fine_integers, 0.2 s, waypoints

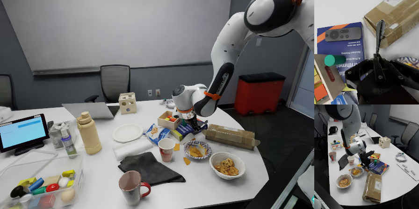R 558 -22 67, 3 -45 -89, -98 18 -12, 7. Camera 18 590 630, 77 -48 -42, -56 -83 -7
55785,-2159,6734,17728,-21975,5453,670

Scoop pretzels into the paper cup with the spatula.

55769,-1926,6709,17653,-22138,5509,27
